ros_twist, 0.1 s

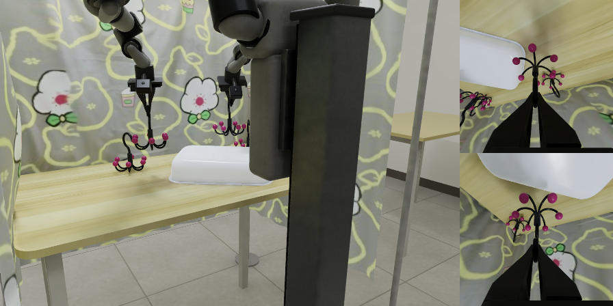R 472 -138 240, 39 -17 -91, 38 92 -1, 8. L 426 198 243, 14 -8 -99, 38 93 -2, 8. Camera -679 560 392, 83 -50 -25, -52 -86 0

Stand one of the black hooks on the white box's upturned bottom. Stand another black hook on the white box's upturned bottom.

right_twist: {linear: {x: -0.266, y: 0.009, z: 0.005}, angular: {x: -0.01, y: 0.01, z: 0.95}}
right_gripper: {position: 0.000}
left_twist: {linear: {x: -0.051, y: -0.258, z: 0.009}, angular: {x: -0.01, y: -0.05, z: -0.12}}
left_gripper: {position: 0.000}
